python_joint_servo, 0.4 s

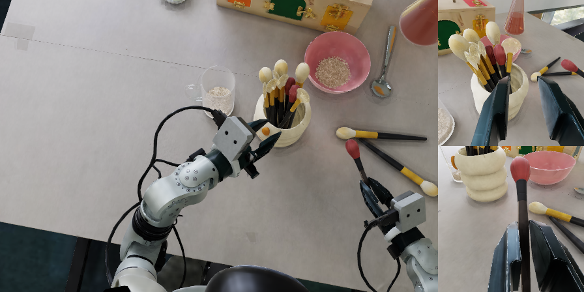R joints -5 -69 25 -5 59 -10 22, 296 -174 86, 73 63 -28, 64 -77 -8, 9. L joints -30 16 0 -38 -44 70 5, 329 26 164, 77 -60 -24, -58 -80 15, 27. Camera 91 54 908, 24 6 -97, 25 -97 0
right.servo_j([-0.089, -1.209, 0.429, -0.093, 1.030, -0.178, 0.384])
right.gripper.move(0.009)
left.servo_j([-0.528, 0.284, -0.008, -0.669, -0.771, 1.225, 0.085])
left.gripper.move(0.027)

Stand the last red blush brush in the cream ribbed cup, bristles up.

right.servo_j([-0.034, -1.002, 0.499, -0.292, 0.793, -0.306, 0.118])
right.gripper.move(0.000)
left.servo_j([-0.477, 0.234, 0.190, -0.693, -1.009, 1.381, 0.018])
left.gripper.move(0.034)
